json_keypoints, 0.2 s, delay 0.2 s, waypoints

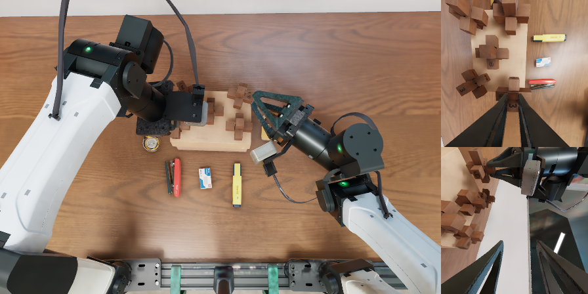R 348 -64 252, 62 78 1, -9 6 99, 52. L 337 106 180, 4 -27 -96, -100 4 -5, 17. Camera 145 4 705, 25 1 -97, 0 -100 -1
{"right": {"points": [273.2, -158.2, 251.5, 350.9, -66.4, 216.4, 344.6, -62.0, 288.2]}, "left": {"points": [332.2, 138.3, 295.2, 318.2, 107.1, 178.6, 355.5, 105.7, 180.5]}}

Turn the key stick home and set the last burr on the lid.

{"right": {"points": [274.0, -158.8, 251.5, 350.9, -66.3, 216.4, 344.7, -62.0, 288.3]}, "left": {"points": [340.6, 136.9, 279.0, 331.3, 105.8, 163.1, 351.2, 104.9, 163.5]}}
